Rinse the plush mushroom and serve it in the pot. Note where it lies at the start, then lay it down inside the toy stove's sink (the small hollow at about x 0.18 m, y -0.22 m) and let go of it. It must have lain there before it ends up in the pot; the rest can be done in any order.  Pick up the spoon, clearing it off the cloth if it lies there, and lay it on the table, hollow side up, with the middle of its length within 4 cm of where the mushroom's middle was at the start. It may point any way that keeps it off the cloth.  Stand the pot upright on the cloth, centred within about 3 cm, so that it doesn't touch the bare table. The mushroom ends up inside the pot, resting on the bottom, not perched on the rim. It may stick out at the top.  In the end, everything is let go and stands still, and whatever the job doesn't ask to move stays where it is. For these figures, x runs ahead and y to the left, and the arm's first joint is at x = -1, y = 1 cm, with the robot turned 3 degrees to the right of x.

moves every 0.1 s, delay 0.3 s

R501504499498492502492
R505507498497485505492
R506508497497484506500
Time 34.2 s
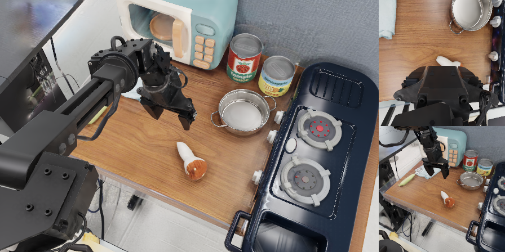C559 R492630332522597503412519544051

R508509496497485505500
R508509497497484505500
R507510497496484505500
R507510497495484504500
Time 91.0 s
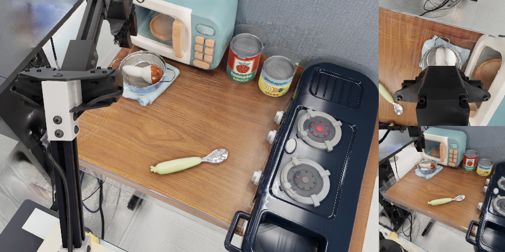C559 R470628374500600498483498402026

done
